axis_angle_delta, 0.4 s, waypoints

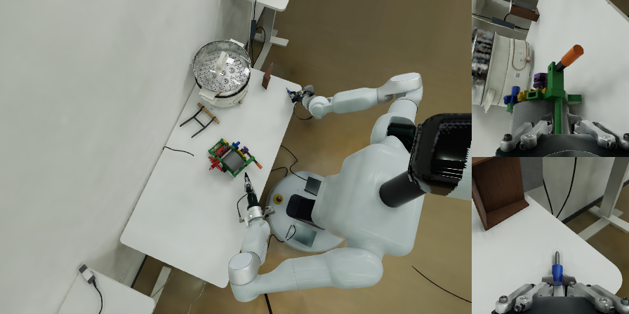R 357 -555 12, 52 -48 -71, -68 -73 0, 13. L 419 4 63, 51 -79 -34, -36 16 -92, 20. Camera 390 213 1336, 9 -21 -97, -93 -37 0

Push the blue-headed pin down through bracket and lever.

right position: 0.1 0.3 2.5; rotation: -0.69 0.01 0.73 2.4; gripper: 0.0
left position: 0.1 -0.2 -0.1; rotation: -0.45 -0.43 -0.78 0.1; gripper: 1.8
